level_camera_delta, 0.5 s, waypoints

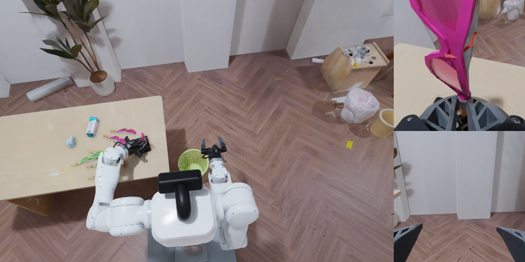R 65 1250 681, -13 13 98, 99 4 12, 85. L -343 1268 674, 55 52 65, 64 24 -73, 9. Camera 1326, -2 86 51, 100 2 0

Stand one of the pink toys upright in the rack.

L503512495500501500491
